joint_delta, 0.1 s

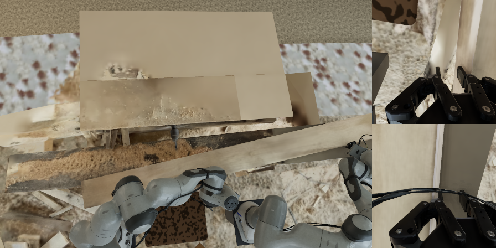R joints 65 -64 -127 -97 -62 147 -135, 305 -1046 33, 30 -20 -93, -95 -19 -26, 35. L joints -42 43 -37 -107 57 130 -30, 200 -212 33, 28 4 -96, 95 12 28, 35. Camera 222 -21 1489, 23 -3 -97, -11 -99 1

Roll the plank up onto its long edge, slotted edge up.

R517487504517507497499501 L504503508510503502513501
